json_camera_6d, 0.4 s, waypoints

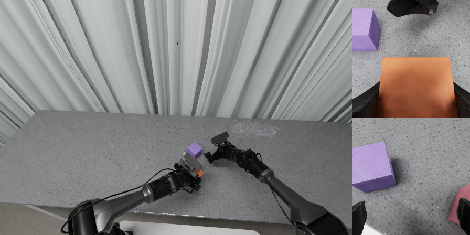R 200 177 783, -30 11 95, 88 -35 32, 99. L 82 264 692, 52 20 83, 67 51 -54, 61. Camera 780, 0 -70 -71
{"right": {"position": [0.200, 0.177, 0.783], "rotation": [-0.363, -0.932, -0.006, 0.883, -0.346, 0.318], "gripper": 0.099}, "left": {"position": [0.082, 0.264, 0.692], "rotation": [0.532, -0.837, -0.131, 0.670, 0.510, -0.539], "gripper": 0.061}}

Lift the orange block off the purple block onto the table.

{"right": {"position": [0.166, 0.177, 0.782], "rotation": [-0.432, -0.900, -0.064, 0.809, -0.418, 0.414], "gripper": 0.100}, "left": {"position": [0.079, 0.288, 0.699], "rotation": [0.536, -0.833, -0.136, 0.674, 0.519, -0.525], "gripper": 0.042}}
